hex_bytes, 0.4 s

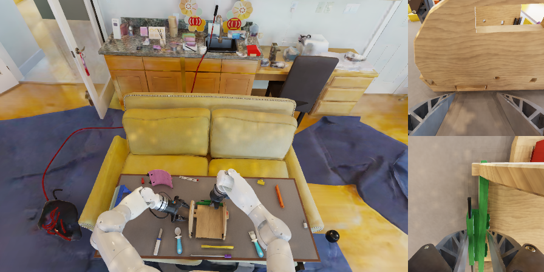R 74 1203 555, -26 97 0, -4 -1 -100, 20. L -58 1217 493, 79 61 -3, -6 3 -100, 57. Camera 1451, 2 74 67, 100 -3 0

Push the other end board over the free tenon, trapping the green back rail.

800800800800800800FFF7F07EE88E7D87F97BF4A9
